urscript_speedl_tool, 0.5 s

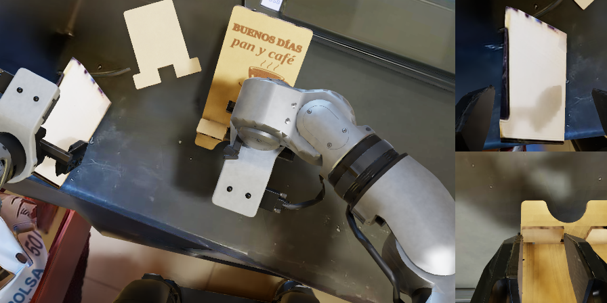R 33 805 134, -2 100 1, -94 -2 33, 32. L -207 827 152, 25 87 43, 88 -3 -47, 79. Camera 881, 0 99 15, 100 0 0

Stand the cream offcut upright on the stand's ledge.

speedl(in_tool([0.002, 0.002, -0.002, 0.00, -0.01, 0.01]), a=5) # right
rq_move(254) # right
speedl(in_tool([0.001, -0.001, -0.001, 0.00, 0.00, 0.00]), a=5) # left
rq_move(0) # left
